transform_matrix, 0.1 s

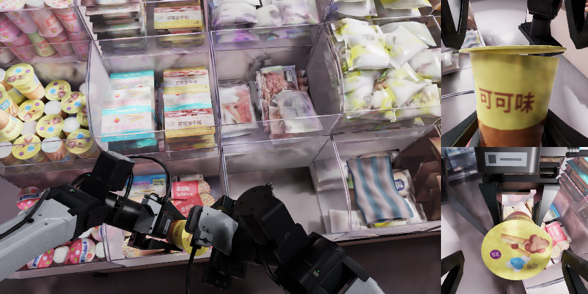R 174 -56 359, 23 71 -66, 95 -31 0, 98. L 198 -10 303, -30 -85 -43, -94 33 1, 53. Camera 77 -74 945, 43 -4 -90, -7 -100 1
right matrix: 0.208 0.950 0.233 0.174 0.630 -0.313 0.711 -0.056 0.748 -0.001 -0.663 0.359; gripper: 0.098
left matrix: -0.135 -0.943 -0.305 0.198 -0.404 0.333 -0.852 -0.010 0.905 0.008 -0.426 0.303; gripper: 0.053

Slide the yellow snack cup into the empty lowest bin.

right matrix: 0.234 0.942 0.242 0.180 0.631 -0.336 0.699 -0.042 0.740 -0.011 -0.673 0.342
left matrix: -0.134 -0.943 -0.305 0.198 -0.405 0.332 -0.852 -0.010 0.905 0.010 -0.426 0.303; gripper: 0.049
